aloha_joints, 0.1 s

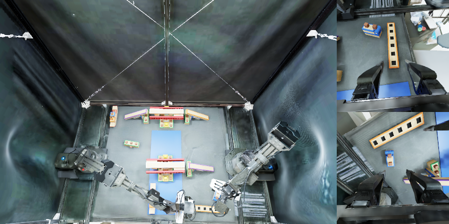R joints 42 -21 45 0 60 -20, -160 -294 116, -6 6 -100, 44 90 3, 53. L joints -27 45 -16 52 22 -66, -242 -153 42, -5 -76 -65, -100 6 1, 56. Camera -248 -11 1233, 45 0 -89, 1 -100 1
[-0.466, 0.777, -0.278, 0.908, 0.391, -1.152, 0.83, 0.739, -0.365, 0.790, -0.002, 1.042, -0.357, 0.79]

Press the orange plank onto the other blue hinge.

[-0.457, 0.815, -0.328, 0.883, 0.391, -1.122, 0.85, 0.739, -0.365, 0.790, -0.002, 1.042, -0.357, 0.80]
